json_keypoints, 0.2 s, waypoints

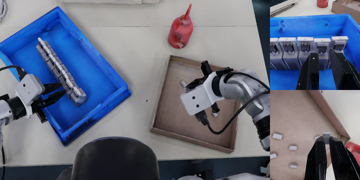R 280 -188 105, 25 43 -87, 76 47 45, 8. L 283 129 84, 53 -77 -35, -82 -57 1, 15. Camera -1 0 861, 34 -6 -94, -1 -100 6
{"right": {"points": [249.6, -239.2, 209.0, 269.5, -194.3, 98.6, 290.4, -181.3, 111.1]}, "left": {"points": [219.6, 221.9, 125.8, 268.7, 119.3, 83.8, 297.7, 139.3, 83.5]}}

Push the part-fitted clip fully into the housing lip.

{"right": {"points": [241.6, -231.9, 210.8, 273.8, -166.4, 115.0, 289.0, -160.1, 126.4]}, "left": {"points": [211.1, 235.2, 141.4, 254.3, 127.9, 100.5, 295.8, 156.6, 100.4]}}
